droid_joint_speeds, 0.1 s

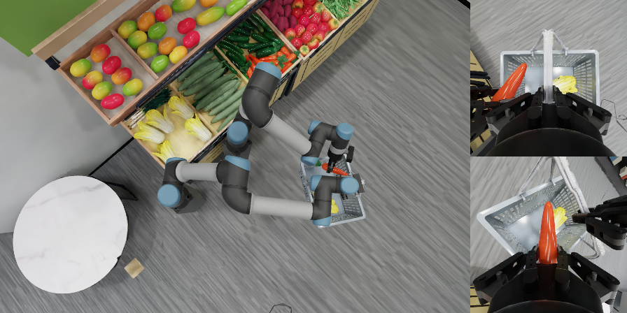R joints -339 -83 115 -137 -114 -6, -489 -481 485, -37 29 -88, -33 85 42, 34. L joints 39 -37 37 -105 -85 -18, -592 -434 507, -14 -22 -96, -85 53 0, 17. Camera -286 42 1839, 15 -14 -98, -69 -72 0

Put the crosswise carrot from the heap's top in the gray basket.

[-0.09, 0.20, -0.01, -0.15, 0.21, -0.04, 1.00, 0.00, 0.00, 0.00, 0.00, 0.00, 0.00, 1.00]
